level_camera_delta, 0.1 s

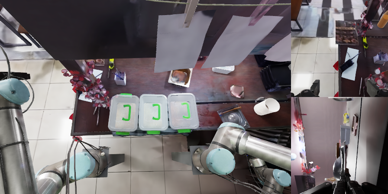R 630 1020 134, -30 0 95, 0 100 0, 4. L -545 571 305, 0 89 46, 100 -1 3, 88. Camera 1094, 0 94 35, 100 0 0

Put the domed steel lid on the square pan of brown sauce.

R493483520500497500497 L500500500500500500501
